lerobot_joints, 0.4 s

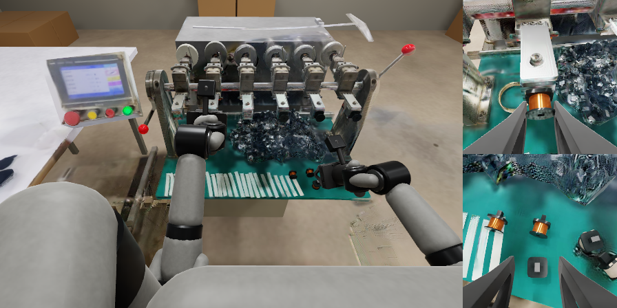R joints 10 38 -2 -124 34 55 2, 523 -228 75, 66 17 -73, 25 -97 0, 39. L joints 10 -3 -12 -133 -8 62 1, 598 115 228, 89 -7 -45, -8 -100 0, 25. Torso joints 629. Base. Camera 63 58 629, 70 0 -71, 0 -100 0
{"right_j1.pos": 10.4, "right_j2.pos": 38.4, "right_j3.pos": -1.7, "right_j4.pos": -124.1, "right_j5.pos": 33.5, "right_j6.pos": 54.6, "right_j7.pos": 2.0, "right_grip.pos": 43, "left_j1.pos": 9.9, "left_j2.pos": -2.5, "left_j3.pos": -12.3, "left_j4.pos": -133.2, "left_j5.pos": -8.4, "left_j6.pos": 62.0, "left_j7.pos": 0.6, "left_grip.pos": 27, "t1.pos": 629.3, "forward.pos": 0.0, "left.pos": 0.0, "turn_left.pos": 0.0}

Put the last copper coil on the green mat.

{"right_j1.pos": 10.8, "right_j2.pos": 40.0, "right_j3.pos": -1.0, "right_j4.pos": -124.5, "right_j5.pos": 33.5, "right_j6.pos": 53.9, "right_j7.pos": -0.2, "right_grip.pos": 45, "left_j1.pos": 11.4, "left_j2.pos": -1.9, "left_j3.pos": -12.9, "left_j4.pos": -135.4, "left_j5.pos": -8.5, "left_j6.pos": 62.6, "left_j7.pos": 0.8, "left_grip.pos": 21, "t1.pos": 629.3, "forward.pos": 0.0, "left.pos": 0.0, "turn_left.pos": 0.0}
